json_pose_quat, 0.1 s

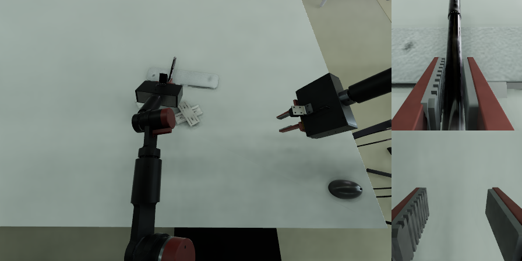R 473 -117 97, 1 43 -90, 100 -1 1, 38. L 687 270 34, 86 -12 -50, -15 -99 -1, 11. Camera 265 159 561, 37 0 -93, 0 -100 0
{"right": {"position": [0.473, -0.117, 0.097], "rotation": [0.151, -0.692, -0.688, -0.159], "gripper": 0.038}, "left": {"position": [0.687, 0.270, 0.034], "rotation": [0.030, 0.864, -0.067, 0.499], "gripper": 0.011}}

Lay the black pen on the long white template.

{"right": {"position": [0.472, -0.117, 0.097], "rotation": [0.155, -0.691, -0.688, -0.159], "gripper": 0.039}, "left": {"gripper": 0.000}}
